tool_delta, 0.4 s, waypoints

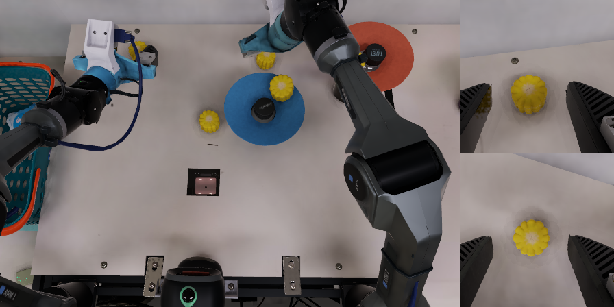R 84 614 419, -13 91 39, 95 0 31, 69. L -225 623 417, 14 56 82, 99 0 -17, 69. Camera 841, -1 96 27, 100 1 0

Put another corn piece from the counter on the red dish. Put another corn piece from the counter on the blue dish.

R487498560500499500501 L476497552500500500501
